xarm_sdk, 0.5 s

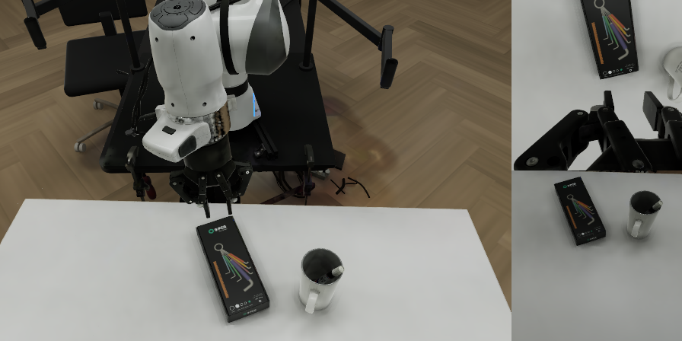R 489 -1 279, 12 8 -99, -12 99 6, 35. Camera 913 56 827, -68 1 -73, 2 100 0
arm.set_servo_cartesian([489.1, -1.3, 279.3, 176.3, 7.4, -173.5])
arm.set_gripper_position(341)

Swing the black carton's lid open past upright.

arm.set_servo_cartesian([545.7, 26.6, 209.6, 177.4, 9.5, -167.1])
arm.set_gripper_position(203)
